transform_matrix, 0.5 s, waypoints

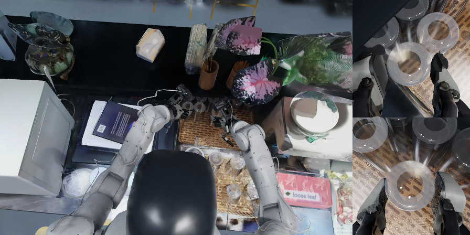R 598 -179 109, 67 46 -59, 57 -82 1, 55. L 617 -41 124, 58 -58 -57, -72 -70 -1, 52. Camera 14 -16 1276, 43 2 -90, 8 -100 2
right matrix: 0.477 0.572 0.667 0.598 0.339 -0.820 0.461 -0.179 0.811 0.006 -0.585 0.109; gripper: 0.055
left matrix: 0.396 -0.716 0.575 0.617 -0.413 -0.698 -0.585 -0.041 0.820 -0.006 -0.572 0.124; gripper: 0.052

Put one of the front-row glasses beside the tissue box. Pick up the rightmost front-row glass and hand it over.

right matrix: 0.479 0.569 0.668 0.560 0.334 -0.822 0.460 -0.167 0.812 0.003 -0.584 0.225; gripper: 0.014
left matrix: 0.395 -0.714 0.578 0.572 -0.409 -0.700 -0.585 -0.030 0.822 -0.006 -0.569 0.238; gripper: 0.011
